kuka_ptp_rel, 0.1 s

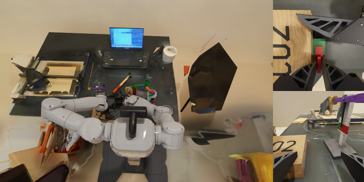R joints -49 -88 8 -47 40 -15 28, 388 261 43, 10 97 -24, 99 -10 0, 85. L joints -4 -20 44 -124 -136 21 52, 266 251 43, 7 0 -100, 2 -100 0, 16. Camera -198 -22 1261, 50 2 -86, 5 -100 1

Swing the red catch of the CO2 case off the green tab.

R: PTP_REL {A1 0.00, A2 -0.13, A3 0.03, A4 0.09, A5 0.02, A6 -0.13, A7 0.07}
R: GRIP(86.1)
L: GRIP(12.9)
